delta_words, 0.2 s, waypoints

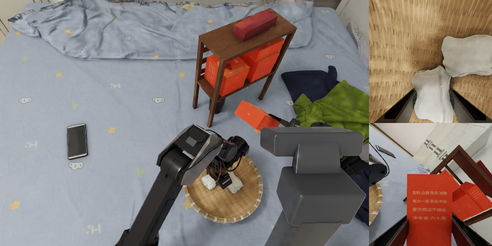R 287 652 413, -51 30 80, 45 -71 55, 49. L 126 850 295, -4 100 3, 58 5 -81, 44. Camera 876, 2 85 53, 100 -2 0

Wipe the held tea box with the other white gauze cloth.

R right 0 close 44 L right 1 up 7 close 44
